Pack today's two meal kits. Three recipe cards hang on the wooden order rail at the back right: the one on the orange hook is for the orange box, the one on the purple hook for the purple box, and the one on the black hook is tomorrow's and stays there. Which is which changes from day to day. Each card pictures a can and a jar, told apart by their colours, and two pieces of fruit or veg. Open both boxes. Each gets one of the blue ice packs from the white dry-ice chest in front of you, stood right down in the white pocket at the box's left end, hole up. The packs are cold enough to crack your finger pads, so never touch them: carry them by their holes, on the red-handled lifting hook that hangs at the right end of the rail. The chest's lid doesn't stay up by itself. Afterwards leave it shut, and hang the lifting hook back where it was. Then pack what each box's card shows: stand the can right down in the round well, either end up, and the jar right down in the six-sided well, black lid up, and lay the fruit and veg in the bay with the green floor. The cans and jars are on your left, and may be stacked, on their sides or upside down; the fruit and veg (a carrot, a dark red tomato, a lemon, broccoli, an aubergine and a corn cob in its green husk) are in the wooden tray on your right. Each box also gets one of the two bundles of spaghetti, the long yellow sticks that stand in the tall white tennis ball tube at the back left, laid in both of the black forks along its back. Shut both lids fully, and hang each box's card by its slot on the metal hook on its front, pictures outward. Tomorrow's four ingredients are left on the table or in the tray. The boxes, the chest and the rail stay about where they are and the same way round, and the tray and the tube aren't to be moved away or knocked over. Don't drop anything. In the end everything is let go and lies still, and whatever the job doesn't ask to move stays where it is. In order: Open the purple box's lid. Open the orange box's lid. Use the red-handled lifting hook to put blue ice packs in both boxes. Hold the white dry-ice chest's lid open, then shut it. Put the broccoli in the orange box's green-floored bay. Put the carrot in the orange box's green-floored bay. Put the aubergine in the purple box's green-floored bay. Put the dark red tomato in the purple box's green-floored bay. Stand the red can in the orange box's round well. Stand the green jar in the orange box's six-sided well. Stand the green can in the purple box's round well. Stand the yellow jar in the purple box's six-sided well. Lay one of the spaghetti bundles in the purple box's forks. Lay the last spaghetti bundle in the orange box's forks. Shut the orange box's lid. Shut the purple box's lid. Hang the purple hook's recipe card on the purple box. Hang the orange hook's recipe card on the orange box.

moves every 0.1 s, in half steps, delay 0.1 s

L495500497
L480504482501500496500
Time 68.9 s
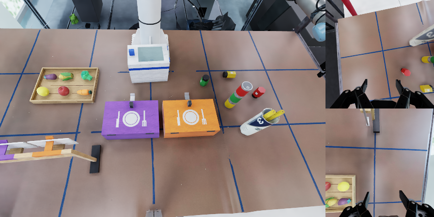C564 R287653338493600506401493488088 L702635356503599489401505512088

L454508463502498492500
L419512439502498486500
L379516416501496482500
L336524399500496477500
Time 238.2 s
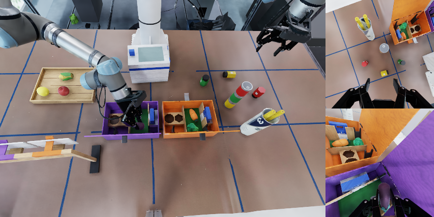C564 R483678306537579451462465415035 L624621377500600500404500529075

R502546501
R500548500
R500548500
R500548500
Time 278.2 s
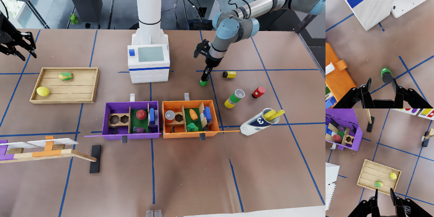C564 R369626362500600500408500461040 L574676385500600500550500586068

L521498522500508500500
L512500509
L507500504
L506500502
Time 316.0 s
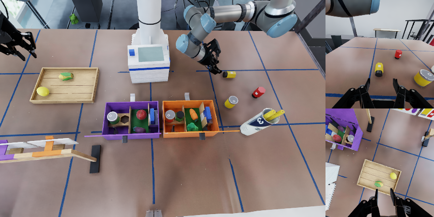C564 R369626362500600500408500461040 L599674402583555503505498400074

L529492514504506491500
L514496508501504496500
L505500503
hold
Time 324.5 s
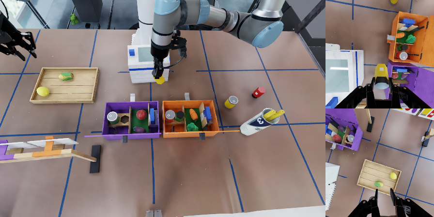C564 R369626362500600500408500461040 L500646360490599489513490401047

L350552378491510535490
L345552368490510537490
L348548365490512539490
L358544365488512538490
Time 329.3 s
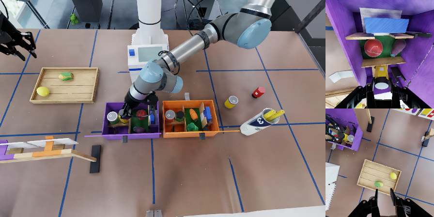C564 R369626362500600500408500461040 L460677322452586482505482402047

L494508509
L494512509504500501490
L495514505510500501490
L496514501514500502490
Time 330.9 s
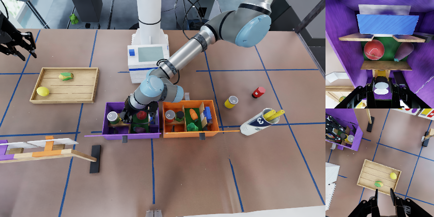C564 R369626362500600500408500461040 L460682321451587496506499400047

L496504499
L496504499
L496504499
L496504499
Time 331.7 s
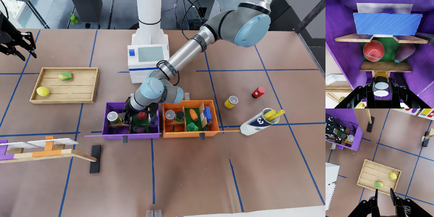C564 R369626362500600500408500461040 L460684321451587497506500400047

L496498501
L496498501
L496498501
L496498501
L496498501
L496498501
L496498501
L496498501499500502514
L498498501499500502507
L498498501499500502507
L497496503499500502507
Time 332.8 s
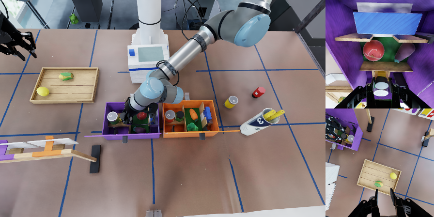C564 R369626362500600500408500461040 L460683320451587497506500400047

L498460501500500500507
L499424502
L503406503
L509396498
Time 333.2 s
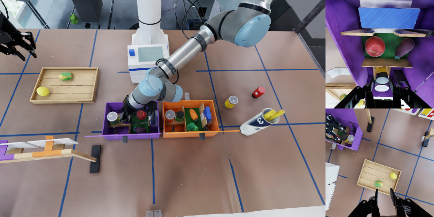C564 R369626362500600500408500461040 L458679321450587497506500400054

L512382495501500498486
L511370497500500500486
L511398497500500500486
L511428497
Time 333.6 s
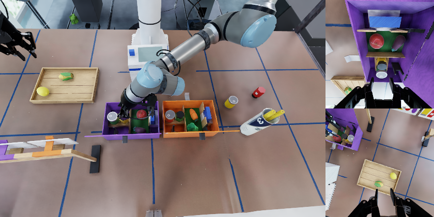C564 R369626362500600500408500461040 L458665321450587497506500400051

L509460496501500498492
L509482496
L509494496
L507504496
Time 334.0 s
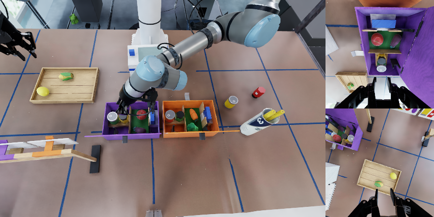C564 R369626362500600500408500461040 L459657321450587497506500400040

L505508497
L501510498
L500510500
L498508499
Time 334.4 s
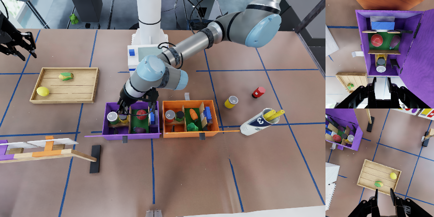C564 R369626362500600500408500461040 L460657321451587497506500400040

L498504501
L496502501
L495498503
L495498503
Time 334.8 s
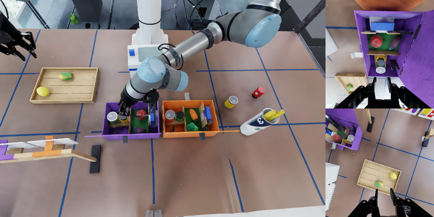C564 R369626362500600500408500461040 L460658320451587497506500400040

L495496505
L495496503
L497496503
L498496501
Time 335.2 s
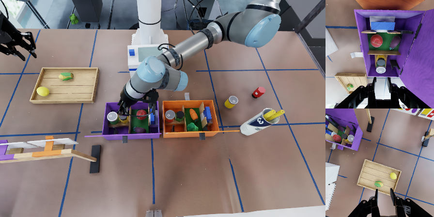C564 R369626362500600500408500461040 L460658321451587497506500400040

hold
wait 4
L503502497500498500500
L510506494501494498500
L521510489501486496500
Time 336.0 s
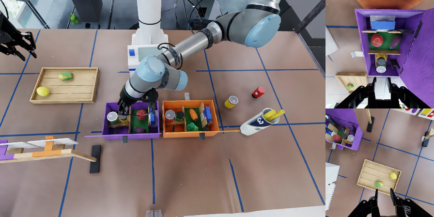C564 R369626362500600500408500461040 L459658321451587497506500400040

L536518481502476492500
L555526473504464486500
L573532468505452483500
L591536462505442481500
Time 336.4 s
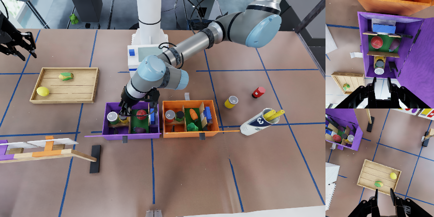C564 R369626362500600500408500461040 L462659319453588493515500401040

L608540458504432478500
L627540457504424476500
L646540456501416473500
L663536456499410473500
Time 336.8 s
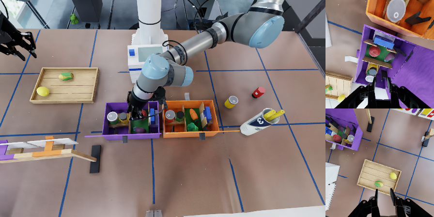C564 R369626362500600500408500461040 L474663314464592484541500409040

L681530457495404472500
L697524459491398473500
L712514463484396473500
L727502469478392474500
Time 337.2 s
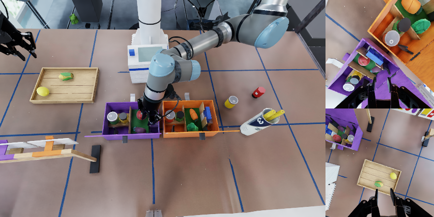C564 R369626362500600500408500461040 L494667308484595472572492431040

L738488476472392474500
L747474482466394472500
L752458492460396473500
L755442499453398473500
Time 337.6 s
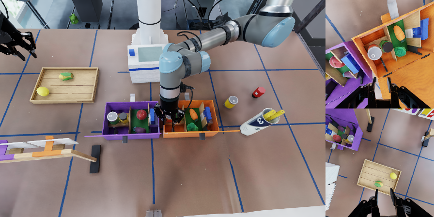C564 R369626362500600500408500461040 L522666305510592461593478471040

L753428507446404476500
L749414514442408476500
L743400521438416477500
L733388526433424478500
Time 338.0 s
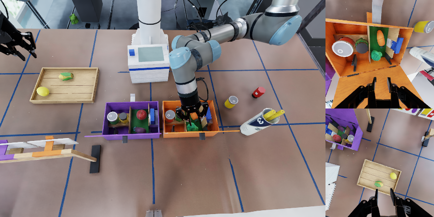C564 R369626362500600500408500461040 L552658305537580453593466516040

L721378532431432478500
L708370534431440480500
L693366538431446480500
L676364540432454482500
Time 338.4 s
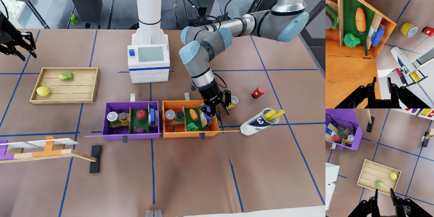C564 R369626362500600500408500461040 L578644309559562448579468552040

L659364540432462482500
L643366540436470483500
L627372538440476484500
L609380535446482486500
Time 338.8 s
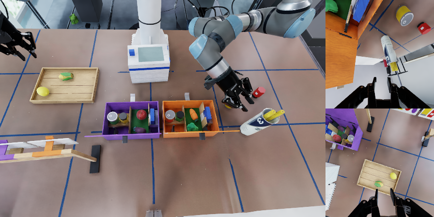C564 R369626362500600500408500461040 L598628313572542445567480572040

L593392533452486487500
L577404529457490489500
L564418523465494491500
L549436519473496493500
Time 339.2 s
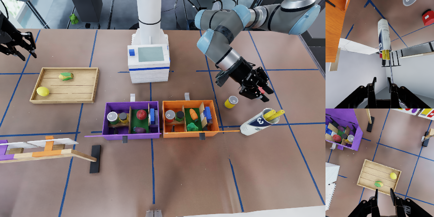C564 R369626362500600500408500461040 L609615317578526442561493579040

L536454514481498495500
L525470509486498496500
L515482504492498498500
L512490503
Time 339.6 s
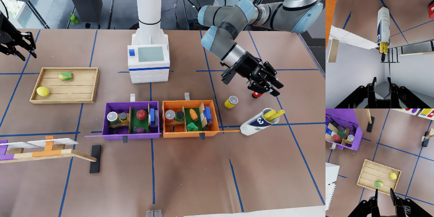C564 R369626362500600500408500461040 L613609319579519441560499580040

L508494500
L506496500
L506498500
L504498499
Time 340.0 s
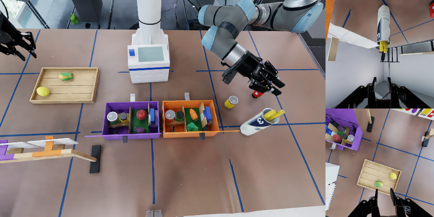C564 R369626362500600500408500461040 L614608319579518441560500580040

L504498501
hold
hold
hold
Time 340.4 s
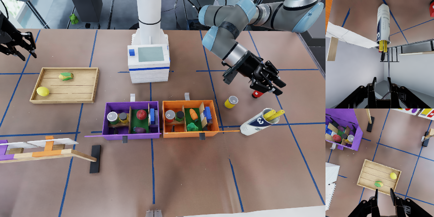C564 R369626362500600500408500461040 L614608320579517441559500580040

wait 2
L501514498
L503524495
L506536493
L508544492
L508550492
L508552492
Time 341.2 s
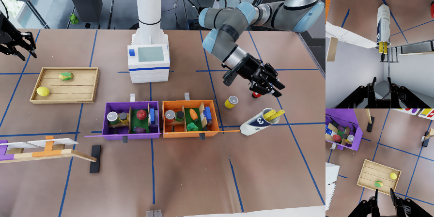C564 R369626362500600500408500461040 L615611319579517442559500580040

L508552492
L508552494
L508552494
L508552494
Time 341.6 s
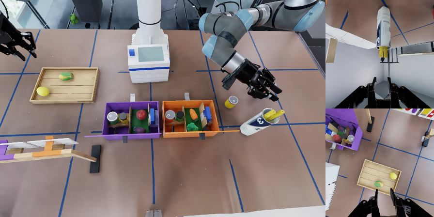C564 R369626362500600500408500461040 L617616318579517442559500580040

L508552492
L508552492
L510552492
L510552492
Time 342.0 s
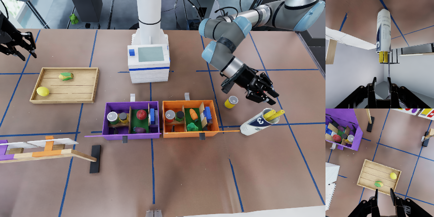C564 R369626362500600500408500461040 L618622317579517442559500580040

L510552492502500499500
L513550491
L513550489
L511542490
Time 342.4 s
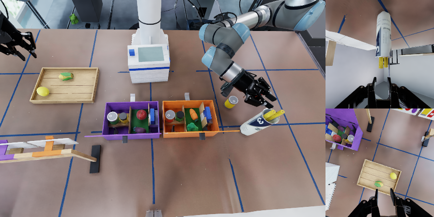C564 R369626362500600500408500461040 L619628316579517442559500580040

L513542489
L516540488
L520542487
L523542485
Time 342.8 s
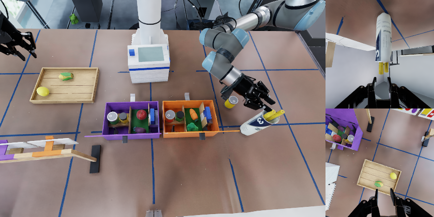C564 R369626362500600500408500461040 L621632314579517442559499580040

L525542484
L525542484
L523536485
L518530488
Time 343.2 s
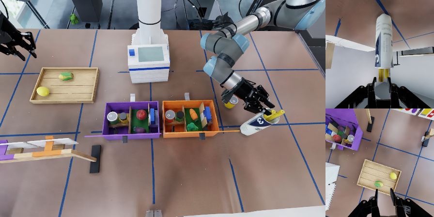C564 R369626362500600500408500461040 L624637312579517442560499580040

L515526490
L510518494500500500460
L507512496500500500460
L505506497500500500460
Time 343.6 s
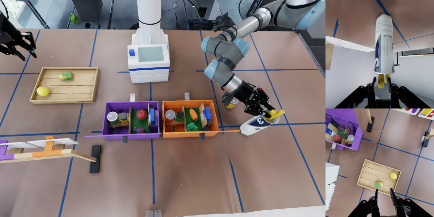C564 R369626362500600500408500461040 L625640311579517442560499580040

L502502499
L502500499500500500468
L502500501500500500482
L502500501500500500483
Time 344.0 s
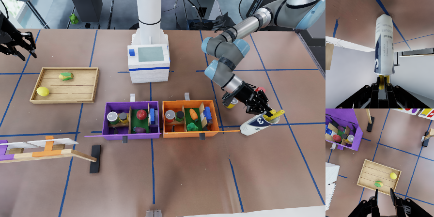C564 R369626362500600500408500461040 L626640311579517441560499580017

L500498500500500500483
L500458500
L500416500
L498378499
L500352500
L499340502
L499334502
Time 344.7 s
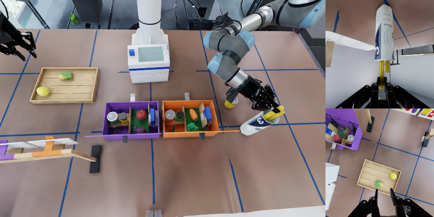C564 R369626362500600500408500461040 L626628311579517441560499580017

L499332502
L498330501
L498328501
L498328501
